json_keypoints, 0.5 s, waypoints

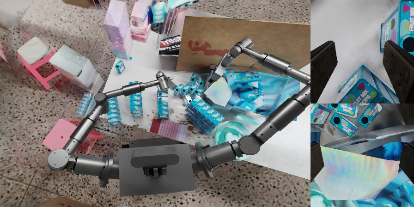R 479 -427 287, 3 5 -100, 80 -60 0, 78. L 518 -153 133, 22 -30 -93, -77 -64 2, 47. Camera -4 -3 1340, 29 -2 -96, -8 -100 0
{"right": {"points": [475.3, -433.1, 406.6, 440.0, -398.0, 286.9, 518.7, -456.4, 286.7]}, "left": {"points": [491.5, -117.1, 244.5, 492.5, -173.9, 133.6, 543.8, -131.2, 132.4]}}

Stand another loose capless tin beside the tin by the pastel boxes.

{"right": {"points": [477.5, -433.3, 408.7, 443.0, -398.4, 288.7, 521.7, -456.8, 289.1]}, "left": {"points": [438.8, -161.9, 243.7, 439.4, -218.4, 132.8, 492.1, -178.5, 132.5]}}
